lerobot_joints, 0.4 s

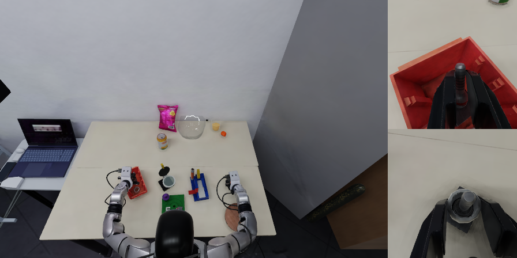R joints -40 -55 26 28 53 34 12, 401 -276 29, 74 15 -66, 19 -98 0, 33. L joints -41 55 -16 26 -55 38 -6, 425 286 73, 83 -9 -56, -9 -100 3, 11. Camera -107 -39 1089, 65 -2 -76, -2 -100 2
{"right_j1.pos": -40.1, "right_j2.pos": -54.8, "right_j3.pos": 25.5, "right_j4.pos": 28.1, "right_j5.pos": 53.1, "right_j6.pos": 33.6, "right_j7.pos": 11.8, "right_grip.pos": 40, "left_j1.pos": -40.9, "left_j2.pos": 55.1, "left_j3.pos": -15.5, "left_j4.pos": 25.6, "left_j5.pos": -55.2, "left_j6.pos": 38.1, "left_j7.pos": -6.3, "left_grip.pos": 13}

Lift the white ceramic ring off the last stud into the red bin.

{"right_j1.pos": -41.3, "right_j2.pos": -60.5, "right_j3.pos": 21.5, "right_j4.pos": 19.9, "right_j5.pos": 58.7, "right_j6.pos": 42.4, "right_j7.pos": 8.7, "right_grip.pos": 0, "left_j1.pos": -40.9, "left_j2.pos": 55.2, "left_j3.pos": -15.6, "left_j4.pos": 25.6, "left_j5.pos": -55.3, "left_j6.pos": 38.1, "left_j7.pos": -6.3, "left_grip.pos": 31}
